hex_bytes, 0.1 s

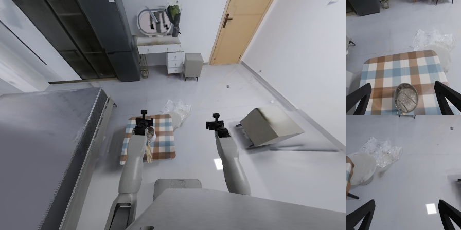R 352 734 434, 8 62 78, 99 -12 0, 89. L -228 704 448, -7 58 81, 99 13 0, 89. Base. Camera 1152, 0 82 57, 100 0 0

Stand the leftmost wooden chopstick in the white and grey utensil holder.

80080080080080080001E8008008008008008000258377DF7FB
